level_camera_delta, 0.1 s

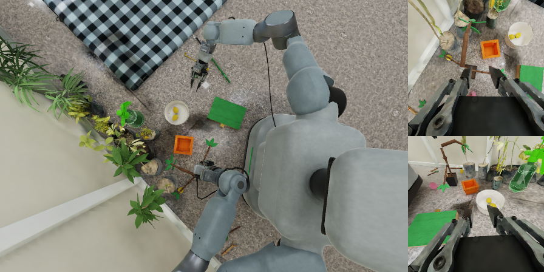R -67 1050 329, -34 52 -78, -92 0 40, 33. L -32 947 -97, -43 90 10, 24 0 97, 39. Camera 1251, -1 100 6, 100 1 0

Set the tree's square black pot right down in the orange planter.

R500500500500500500499 L507488475499491498501
